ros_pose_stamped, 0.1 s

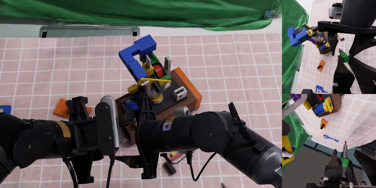R 270 62 203, 19 72 -67, -93 -9 -35, 57. L 260 84 228, 33 -48 -81, -94 -13 -31, 20. Camera -1 14 861, 49 1 -87, 3 -100 0
right_pose: {position: {x: 0.2705, y: 0.0616, z: 0.2032}, orientation: {x: -0.721, y: 0.563, z: 0.160, w: 0.371}}
right_gripper: {position: 0.0570}
left_pose: {position: {x: 0.2597, y: 0.0844, z: 0.2282}, orientation: {x: 0.690, y: -0.656, z: 0.301, w: 0.062}}
left_gripper: {position: 0.0198}

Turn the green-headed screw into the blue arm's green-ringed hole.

right_pose: {position: {x: 0.2697, y: 0.0560, z: 0.2074}, orientation: {x: -0.721, y: 0.563, z: 0.160, w: 0.371}}
right_gripper: {position: 0.0573}
left_pose: {position: {x: 0.2596, y: 0.0841, z: 0.2295}, orientation: {x: 0.689, y: -0.656, z: 0.302, w: 0.062}}
left_gripper: {position: 0.0000}
